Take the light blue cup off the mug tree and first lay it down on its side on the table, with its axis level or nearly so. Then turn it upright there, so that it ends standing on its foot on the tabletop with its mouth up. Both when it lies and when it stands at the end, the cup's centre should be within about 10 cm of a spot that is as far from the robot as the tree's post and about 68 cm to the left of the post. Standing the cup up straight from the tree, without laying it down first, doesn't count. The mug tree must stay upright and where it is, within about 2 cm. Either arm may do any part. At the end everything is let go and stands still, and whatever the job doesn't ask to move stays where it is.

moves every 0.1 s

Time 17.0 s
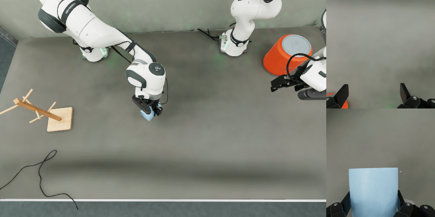C570 R472733326481596479428501569074e395621404 L613654321498600505400498500089e620594436

R530525487497502504490
R525532489497501504490
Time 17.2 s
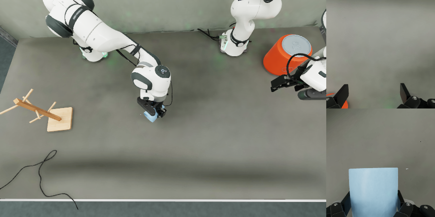C570 R477737325480595478428500569074e399625402 L613654321498600505400498500089e620594436

R518536491497501504490
R512537492497501504490
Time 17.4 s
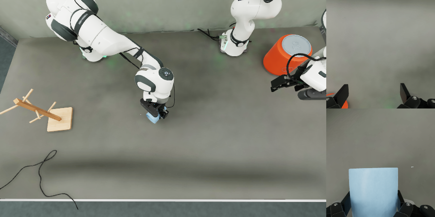C570 R478742325479595478428500569074e401629401 L613654321498600505400498500089e620594436

R511534493497501503490
R509529494497501502490
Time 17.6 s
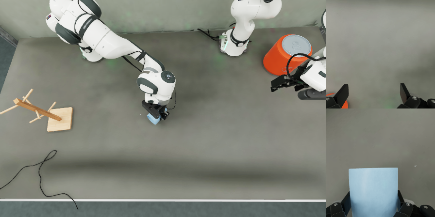C570 R479747324477595478428499570074e403633400 L613654321498600505400498500089e620594436

R508523495497501502490
R507519495
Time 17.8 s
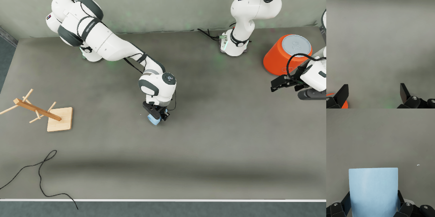C570 R479750324476595478429499570074e404635400 L613654321498600505400498500089e620594436

R507516496
R507514496
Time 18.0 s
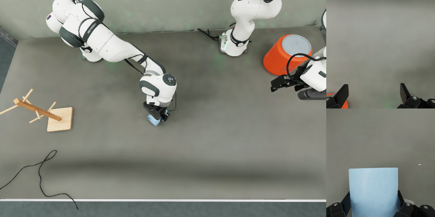C570 R479752324476594478429499570074e405636399 L613654321498600505400498500089e620594436

R507514496
R506514496
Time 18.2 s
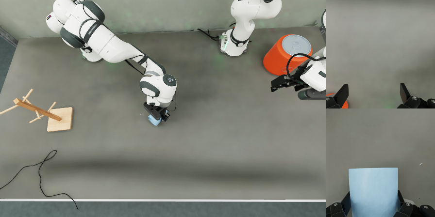C570 R479753324476594478429499571074e405637399 L613654321498600505400498500089e620594436

R506514496
R506512497
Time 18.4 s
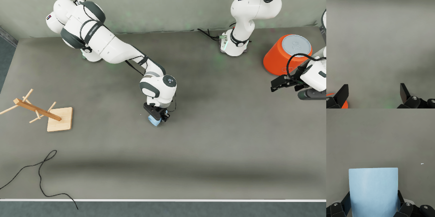C570 R479755324476594478429499571074e406638399 L613654321498600505400498500089e620594436

R506510497
R506507497
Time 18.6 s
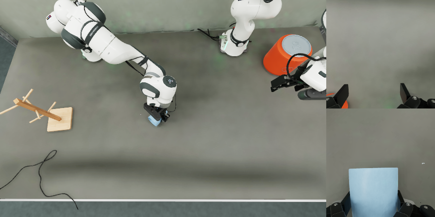C570 R479756324476595478429499571074e406638399 L613654321498600505400498500089e620594436

R506505497
R506504497
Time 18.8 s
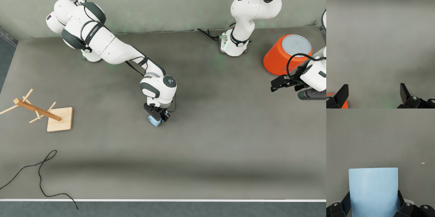C570 R479756324476594478429499571074e406638399 L613654321498600505400498500089e620594436

R506504497
R506505498
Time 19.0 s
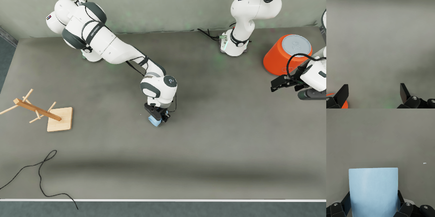C570 R480756323476594476429499570074e407639399 L613654321498600505400498500089e620594436

R504504498
R502504499
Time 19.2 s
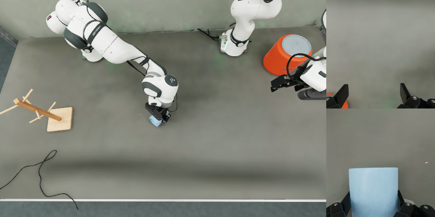C570 R481756323475594475429500570074e408639400 L613654321498600505400498500089e620594436

R500504500
R499504500
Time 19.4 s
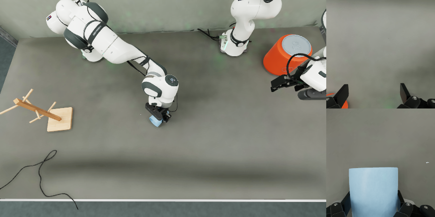C570 R481756323475594475429500570074e408640400 L613654321498600505400498500089e620594436

R499504501
R499504501
R499504501
R499504501
R499504501
R499504501
R499504501
R499504501501500499515
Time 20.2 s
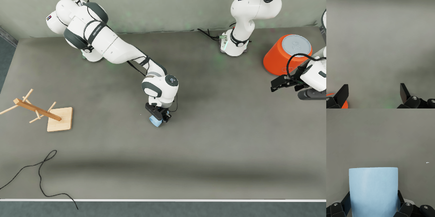C570 R481756323475594475429500570074e408640400 L613654321498600505400498500089e620594436

R499504501501500499515
R499504501501500499515
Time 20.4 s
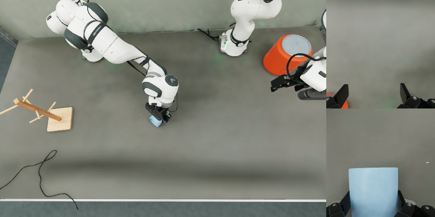C570 R481757323475594475429500570083e408640400 L613654321498600505400498500089e620594436

R499503501501500499512
R499498500
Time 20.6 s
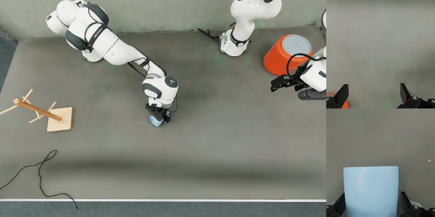C570 R481759323476594476429500570089e408641399 L613654321498600505400498500089e620594436

R500491499
R500488499
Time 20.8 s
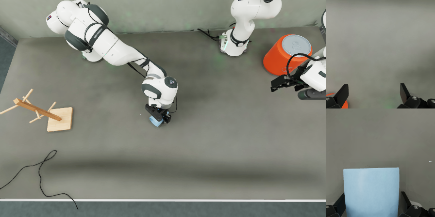C570 R481759323476594476429500570089e408641399 L613654321498600505400498500089e620594436

R500489501
R499492503
